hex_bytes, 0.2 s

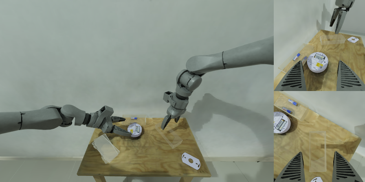R 196 548 471, -6 99 13, 87 -1 49, 101. L -72 557 463, 74 60 30, 37 0 -93, 114. Base. Camera 658, -1 54 84, 100 1 0

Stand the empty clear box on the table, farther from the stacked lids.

7F77F38028047F880A24E8008008008008008000B4800800800
